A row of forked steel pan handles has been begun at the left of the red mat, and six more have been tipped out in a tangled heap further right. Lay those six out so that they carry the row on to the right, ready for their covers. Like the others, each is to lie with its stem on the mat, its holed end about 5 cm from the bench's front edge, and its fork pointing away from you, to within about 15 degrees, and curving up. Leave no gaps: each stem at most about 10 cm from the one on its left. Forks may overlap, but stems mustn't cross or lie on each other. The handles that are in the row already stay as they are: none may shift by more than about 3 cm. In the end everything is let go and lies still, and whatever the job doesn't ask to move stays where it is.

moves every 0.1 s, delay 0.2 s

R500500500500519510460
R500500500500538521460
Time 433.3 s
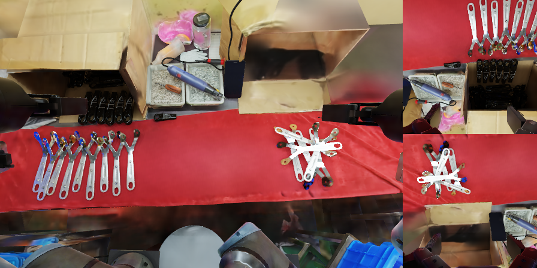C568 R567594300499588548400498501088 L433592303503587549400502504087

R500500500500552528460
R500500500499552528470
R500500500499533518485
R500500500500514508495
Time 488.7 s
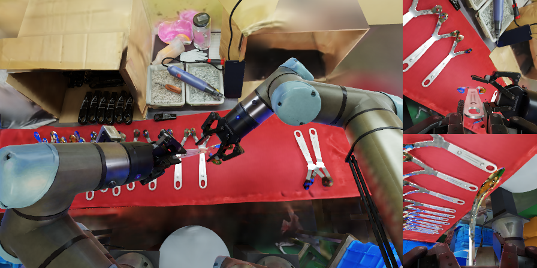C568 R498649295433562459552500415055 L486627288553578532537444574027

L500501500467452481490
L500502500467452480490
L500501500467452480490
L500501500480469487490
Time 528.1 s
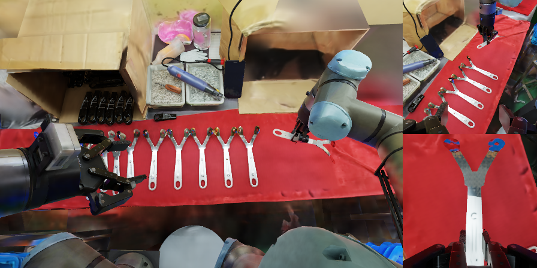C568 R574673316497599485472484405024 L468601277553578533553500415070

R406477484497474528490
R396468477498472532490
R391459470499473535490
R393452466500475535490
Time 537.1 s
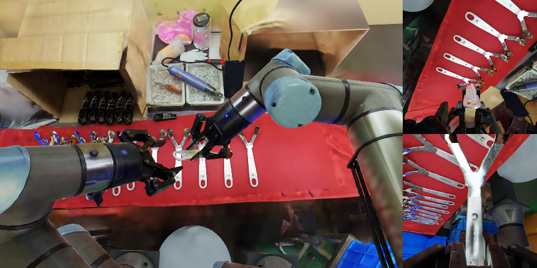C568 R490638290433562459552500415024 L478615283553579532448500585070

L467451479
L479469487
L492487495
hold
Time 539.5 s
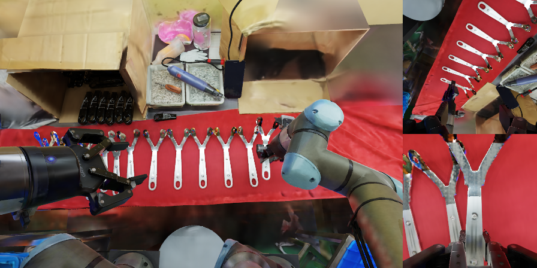C568 R558687299490599496599509494024 L468600277553579533448500585070

R520505496502494494490
R509503498501497497490
R503501499
hold
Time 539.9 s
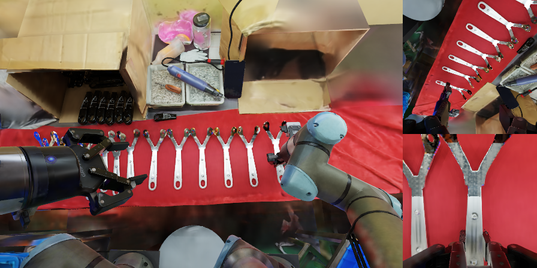C568 R567690297500600499600500504024 L468600277553579533448500585070

hold
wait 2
R500506501
R500518501
R499524500
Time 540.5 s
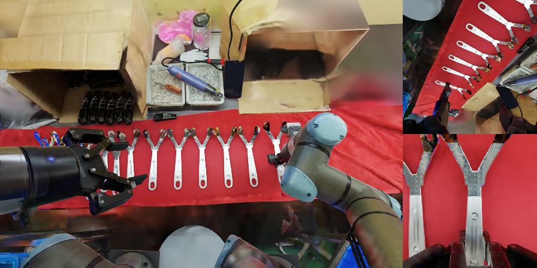C568 R567691298500600500600500504024 L468600277553579533448500585070

R498516499
R499505499
hold
hold
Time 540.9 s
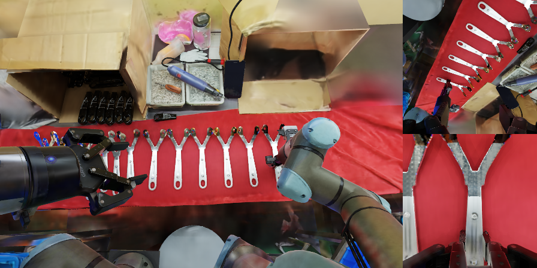C568 R567696297500600500600500504024 L468600277553579533448500585070

hold
R499500500500500500518
R500500500500500500518
R500500500500500500518
R500500500500500500511
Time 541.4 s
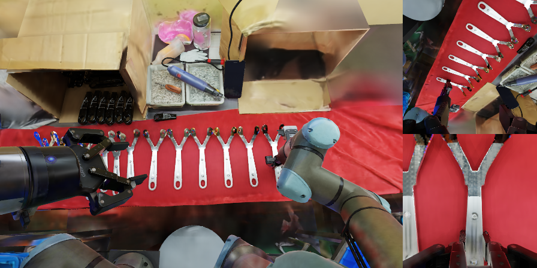C568 R567696297500600500600500504030 L468600277553579533448500585070

R500485500
R500470500
R509457501
R518456501
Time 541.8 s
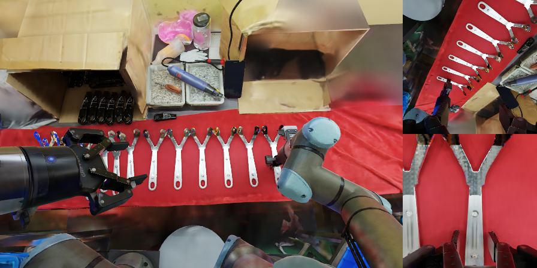C568 R567691297500600499600500505042 L468600277553579533448500585070

R525455501
R525455500
R525455500
R525455500
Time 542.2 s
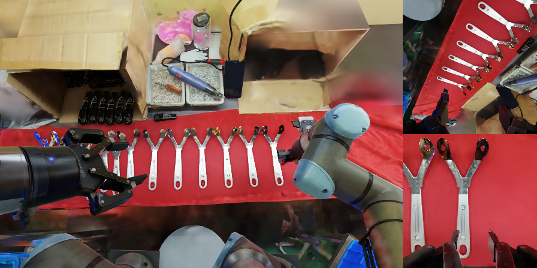C568 R574675297500600499600500504042 L468600277553579533448500585070

R525455501
R524455500
R516471500
R507487500
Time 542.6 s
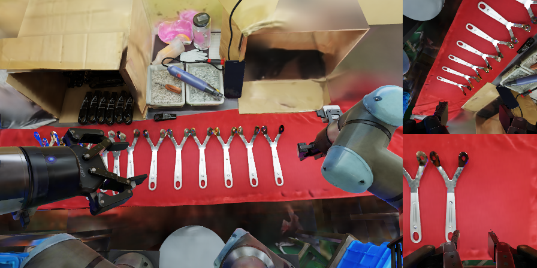C568 R582659297500600499600500504042 L468600277553579533448500585070

hold
hold
hold
hold
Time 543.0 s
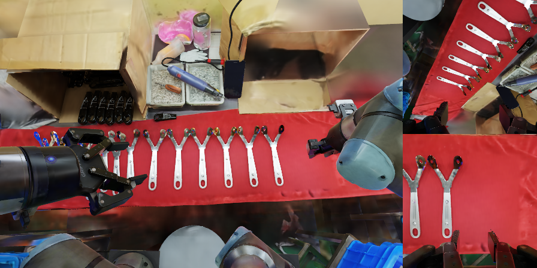C568 R584656297500600500600500504042 L468600277553579533448500585070

hold
hold
hold
hold
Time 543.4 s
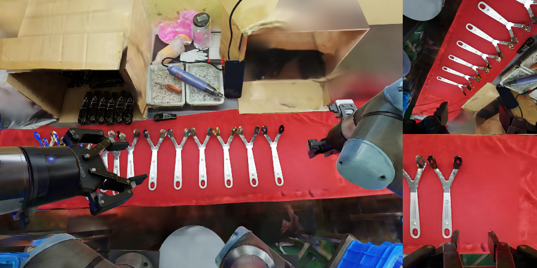C568 R584656297500600500600500504042 L468600277553579533448500585070

hold
hold
hold
hold
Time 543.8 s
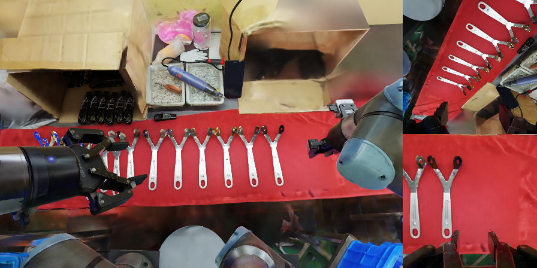C568 R584656297500600500600500504042 L468600277553579533448500585070

done
